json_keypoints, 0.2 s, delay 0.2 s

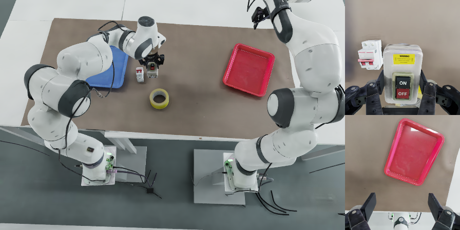R 547 -411 386, -3 -1 -100, 2 -100 1, 88. L 492 120 116, 1 1 -100, 8 -100 -1, 60. Camera -183 -6 1142, 35 0 -94, 4 -100 2
{"right": {"points": [550.4, -409.4, 506.3, 545.9, -356.5, 385.9, 548.4, -464.6, 386.8]}, "left": {"points": [490.9, 119.2, 236.4, 495.3, 80.3, 116.2, 488.5, 159.8, 116.7]}}

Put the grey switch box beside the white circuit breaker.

{"right": {"points": [550.3, -409.4, 506.3, 545.9, -356.5, 385.9, 548.4, -464.6, 386.8]}, "left": {"points": [504.7, 107.4, 181.5, 507.0, 87.5, 61.5, 503.6, 126.5, 61.4]}}
